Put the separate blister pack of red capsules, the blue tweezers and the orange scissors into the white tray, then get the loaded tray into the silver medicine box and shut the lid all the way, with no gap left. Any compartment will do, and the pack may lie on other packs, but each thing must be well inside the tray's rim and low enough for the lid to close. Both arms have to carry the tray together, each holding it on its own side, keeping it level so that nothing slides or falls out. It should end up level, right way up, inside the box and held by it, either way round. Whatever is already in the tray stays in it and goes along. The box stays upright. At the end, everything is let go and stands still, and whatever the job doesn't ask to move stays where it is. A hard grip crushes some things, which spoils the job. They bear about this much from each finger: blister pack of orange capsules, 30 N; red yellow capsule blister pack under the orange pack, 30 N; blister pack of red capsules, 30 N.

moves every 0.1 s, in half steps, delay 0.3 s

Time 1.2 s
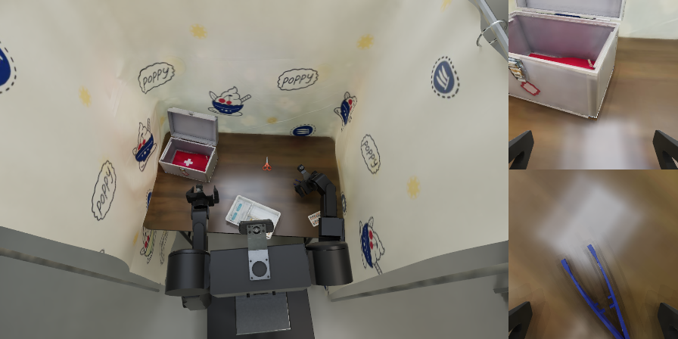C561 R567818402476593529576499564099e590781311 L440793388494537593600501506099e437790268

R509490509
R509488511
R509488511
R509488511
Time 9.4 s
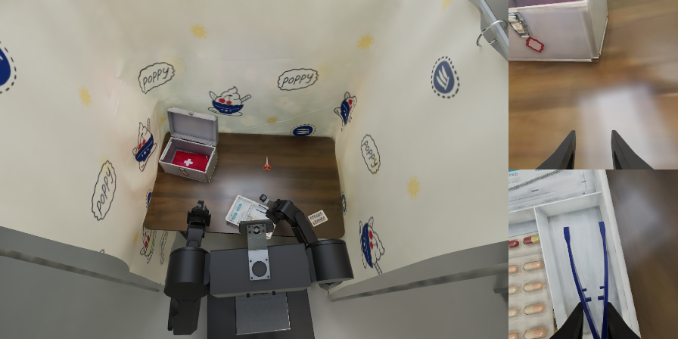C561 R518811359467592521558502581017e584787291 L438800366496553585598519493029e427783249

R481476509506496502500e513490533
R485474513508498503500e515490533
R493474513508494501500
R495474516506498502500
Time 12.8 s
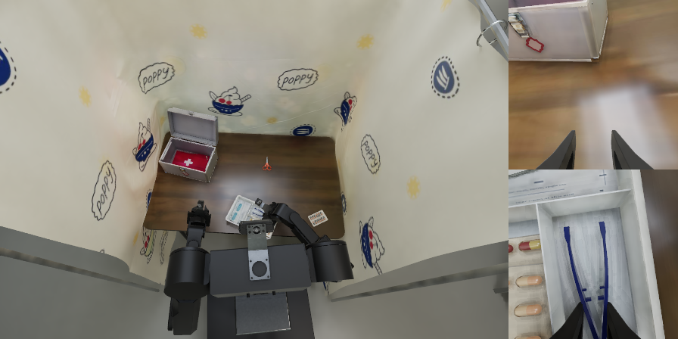C561 R515819360466592521554501584017e592783299 L438800366496553585598519493029e427783249

R500500500500500500514
R500500500500500500507
hold
hold
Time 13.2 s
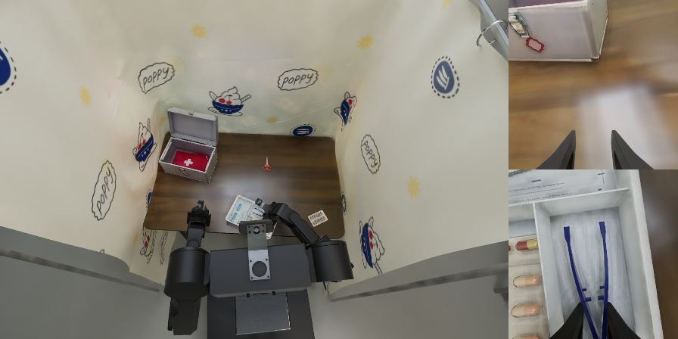C561 R515819360466592521554501584022e592783299 L438800366496553585598519493029e427783249

hold
hold
hold
R500476500
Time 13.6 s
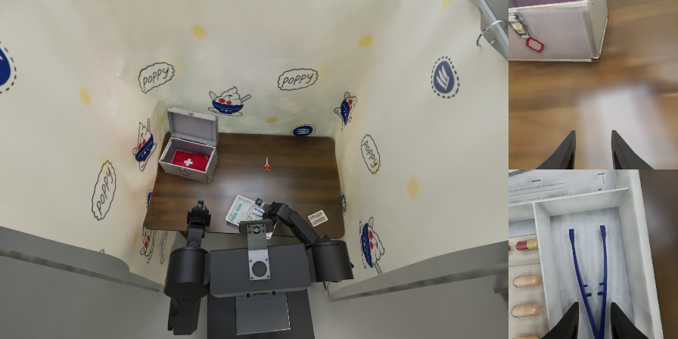C561 R515819360467592521555501584025e592783299 L438800366496553585598519493029e427783249

R500450500502502500500
R500438504508516507500
R504440502513528509500
R510462497513534507506e492510453
R508482477507534511506e490512443
R518488479508532507507
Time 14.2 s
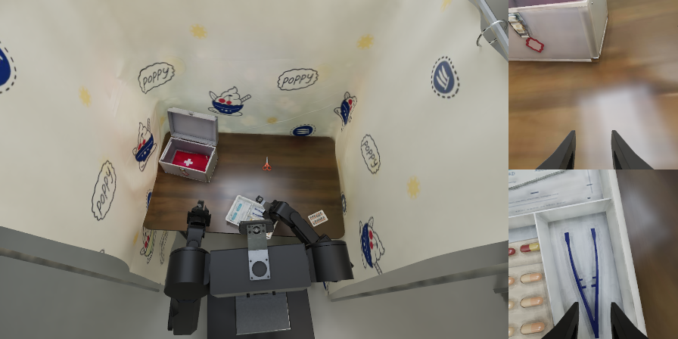C561 R517810363471590532567495574026e591784296 L438800366496553585598519493029e427783249

R518488479507532509500
R529488484507534509506
R539490487507536509500
R545494486509536509505
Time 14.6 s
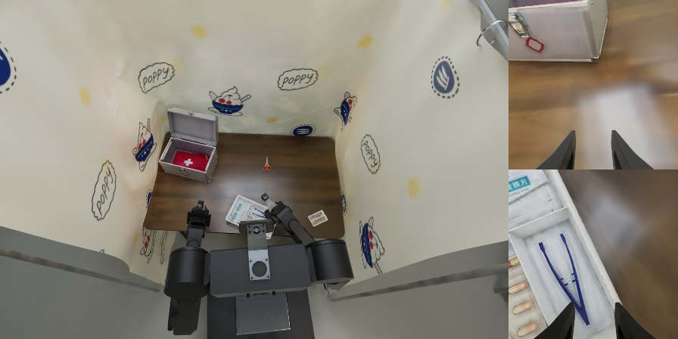C561 R522808362477586545583493556034e588785287 L438800366496553585598519493029e427783249

R545498484507536509500
R545500484506536506506
R543498487509536507500
R539498487509536507505
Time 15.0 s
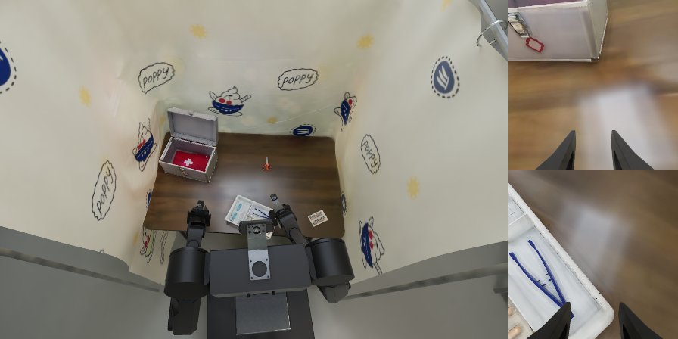C561 R529807362485582555593493536039e585786278 L438800366496553585598519493029e427783249

R541504483506536506500
R539502485508536507505
R545504486508536507500
R542508481505536508506
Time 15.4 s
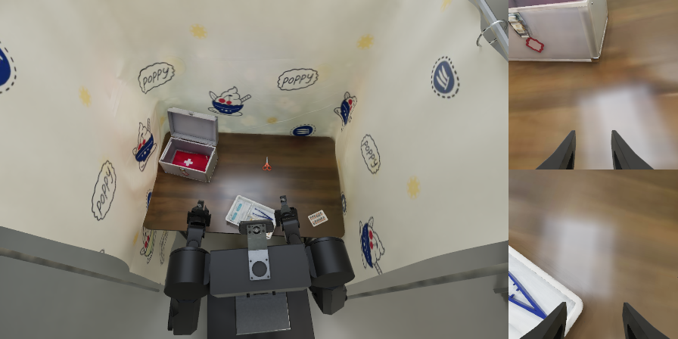C561 R537806362497577564599494511045e580787269 L438800366496553585598519493029e427783249

R545508484506538506500
R549508484502538506507
R558514482496536506505
R572514482492536505509
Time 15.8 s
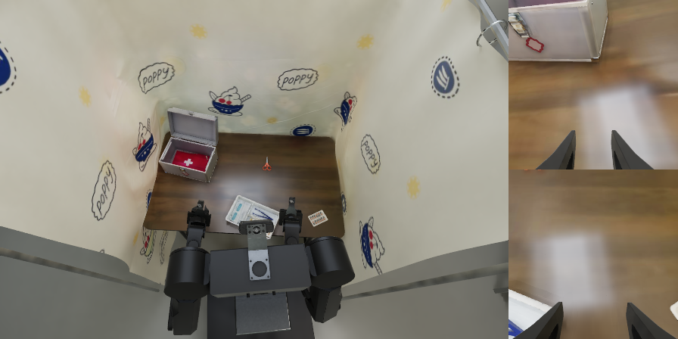C561 R545804362511571570599499485051e573788263 L438800366496553585598519493029e427783249

R580512482488538505507
R583508488488538505510
R581502496491536507507
R556498502496524504500
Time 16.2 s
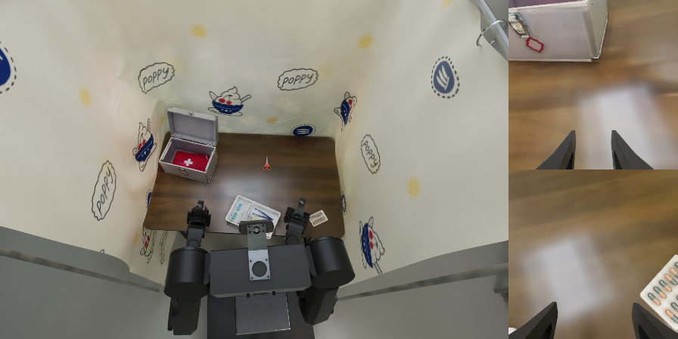C561 R558806360525575562592501461062e568788261 L438800366496553585598519493029e427783249

R550506498494524504507e509502517
R551516492492526505507e507504519
R550510500494522502500
R546514498494522502507
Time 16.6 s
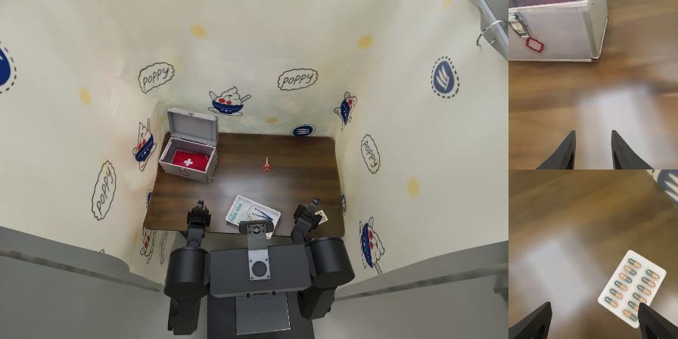C561 R568807359533579551582503443071e567789264 L438800366496553585598519493029e427783249

R536518497494522504507
R530520496494522504500
R518516497496518504500
R510518497496514504505
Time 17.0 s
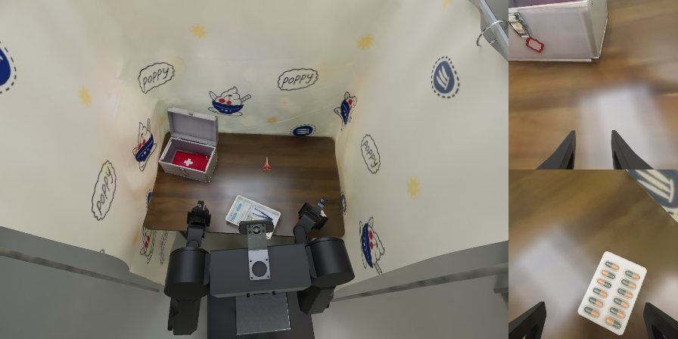C561 R577809359539582543573501432080e566790267 L438800366496553585598519493029e427783249

R508518495496512504505e497502510
R509520493496512504500e499502510
R508518497496510502500
R506516498496512502500
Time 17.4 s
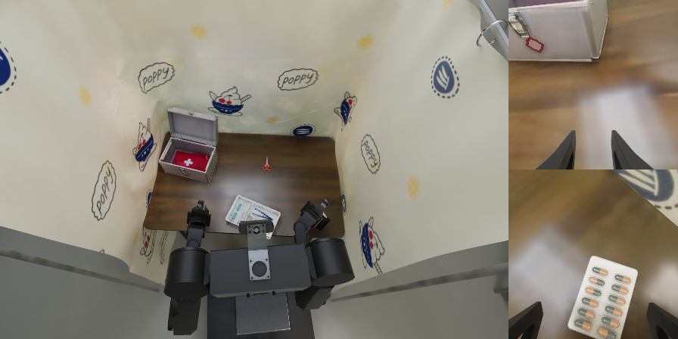C561 R579812359541583537566501425084e564790270 L438800366496553585598519493029e427783249

R506512498496510502500
R502510496498506504500
R504506494
R504504494
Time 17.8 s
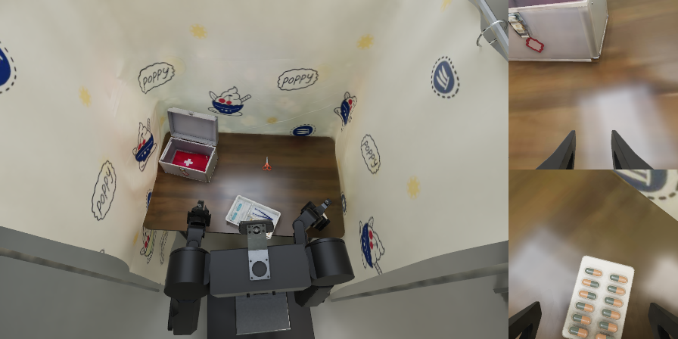C561 R579814359543584533562499421085e563791272 L438800366496553585598519493029e427783249

R504504494
R504504494
R502502496
hold
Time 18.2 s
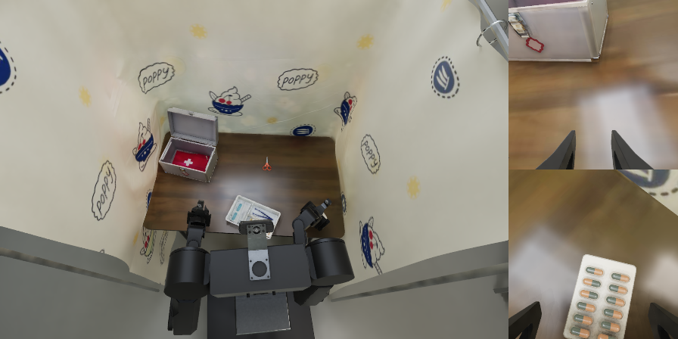C561 R580815359543584532561499421085e562791272 L438800366496553585598519493029e427783249

hold
R504514498
R508522501
R510526497
R510520495
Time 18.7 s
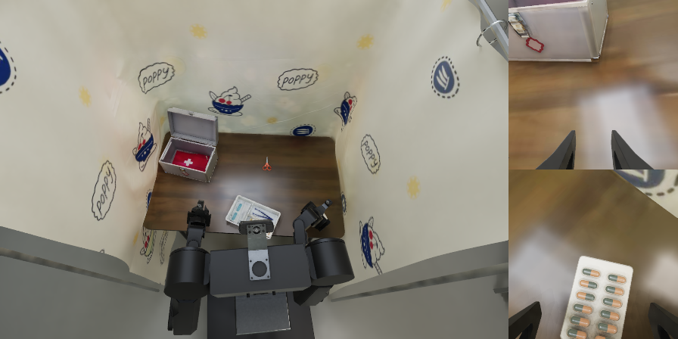C561 R580816359542585532560500420085e562791272 L438800366496553585598519493029e427783249

R508518495
R506518494e524498502
R506518494e526498502
R506516498
